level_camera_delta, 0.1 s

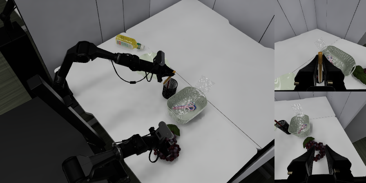R 143 1040 442, 66 65 38, 48 2 -87, 31. L 184 1021 817, 93 36 0, -3 7 -100, 13. Camera 1259, 0 83 56, 100 0 0

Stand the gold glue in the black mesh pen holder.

R500500500500500500501 L522475512497496483487
